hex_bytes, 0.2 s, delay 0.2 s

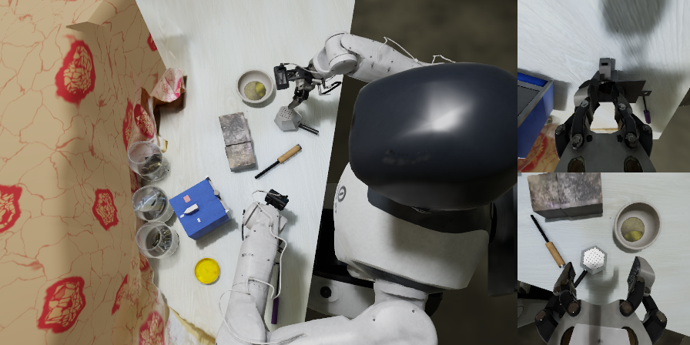R 94 1063 578, -57 82 -8, -15 -1 99, 100. L 14 1162 126, 0 100 0, 85 0 -53, 22. Camera 1206, 0 96 27, 100 0 0

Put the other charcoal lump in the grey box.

8008008008008008002A47FC7FD7FD800800800FFF
